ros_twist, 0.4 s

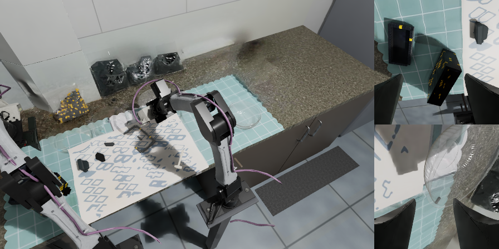R 498 -178 80, 59 11 -80, 78 16 60, 52. L 417 370 210, 33 -6 -94, -16 -99 1, 86. Camera -218 61 901, 55 -28 -79, -45 -89 0

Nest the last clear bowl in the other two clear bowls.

right_twist: {linear: {x: 0.016, y: 0.002, z: -0.029}, angular: {x: 0.00, y: 0.00, z: 0.00}}
right_gripper: {position: 0.052}
left_twist: {linear: {x: 0.000, y: 0.000, z: 0.000}, angular: {x: 0.00, y: 0.00, z: 0.00}}
left_gripper: {position: 0.087}
